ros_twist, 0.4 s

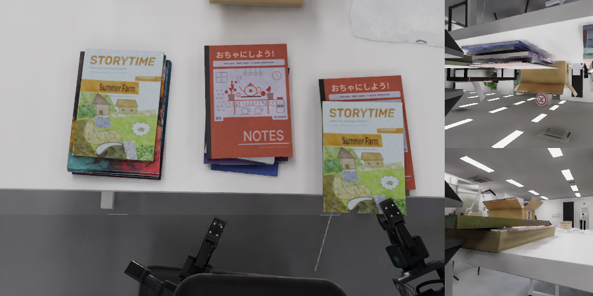R 292 -293 31, 88 48 0, 1 0 -100, 37. L 221 47 64, 94 -34 0, 0 0 100, 36. Camera 138 31 1152, 22 2 -98, 9 -100 0

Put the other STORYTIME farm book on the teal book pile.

right_twist: {linear: {x: 0.000, y: -0.001, z: 0.001}, angular: {x: 0.00, y: 0.00, z: 0.00}}
right_gripper: {position: 0.000}
left_twist: {linear: {x: 0.000, y: 0.000, z: 0.000}, angular: {x: 0.00, y: 0.00, z: 0.00}}
left_gripper: {position: 0.036}
